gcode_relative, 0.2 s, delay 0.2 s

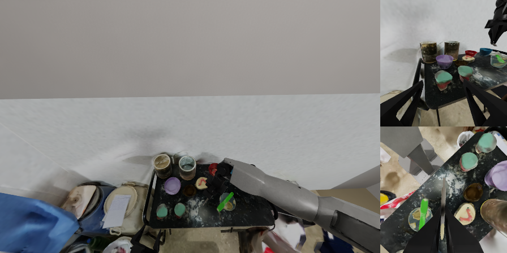R 399 -59 159, -30 27 -91, 68 73 0, 8. L 258 248 107, 96 -28 -5, -28 -96 0, 84. Base. Camera 157 59 897, 74 0 -67, 0 -100 0

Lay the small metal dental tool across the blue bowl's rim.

T1 G91 G1 X20.7 Y-28.3 Z-1.3 A-0.9 B-0.5 C-1.4 S0.0
T2 G91 G1 X0.0 Y0.0 Z0.0 A0.0 B0.0 C0.0 S85.2
